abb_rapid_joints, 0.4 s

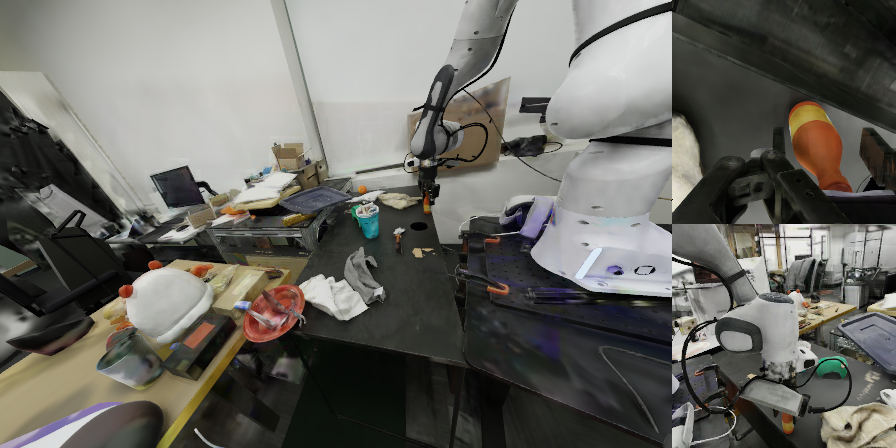R joints -51 21 6 -138 -5 159 -79, 346 -336 60, -2 2 -100, -60 80 2, 56. Camera 227 539 463, 54 -70 -46, -84 -50 -22
MoveAbsJ [-50.8,21.3,5.9,-138.1,-5.0,158.8,-78.7], vmax, fine, tool0;
g_MoveTo 55.6;

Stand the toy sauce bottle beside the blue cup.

MoveAbsJ [-50.3,22.1,5.5,-138.5,-5.2,161.2,-77.9], vmax, fine, tool0;
g_MoveTo 55.9;
